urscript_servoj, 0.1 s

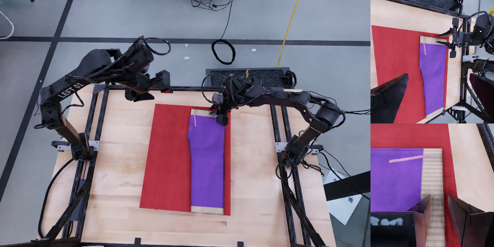R joints -38 96 54 -15 -20 -27, 198 -112 94, 5 62 -78, 100 -9 -1, 21. L joints 22 97 118 -77 4 -72, 128 88 353, 14 -56 -82, -1 -83 56, 79. Camera -274 -15 1020, 40 2 -92, 3 -100 -1
servoj([-0.6690, 1.6747, 0.9387, -0.2603, -0.3563, -0.4707]) # right
rq_move(188) # right
servoj([0.3844, 1.6889, 2.0542, -1.3398, 0.0650, -1.2539]) # left
rq_move(2) # left

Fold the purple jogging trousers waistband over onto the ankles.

servoj([-0.6688, 1.6837, 0.9334, -0.2496, -0.3556, -0.4694]) # right
rq_move(189) # right
rq_move(0) # left
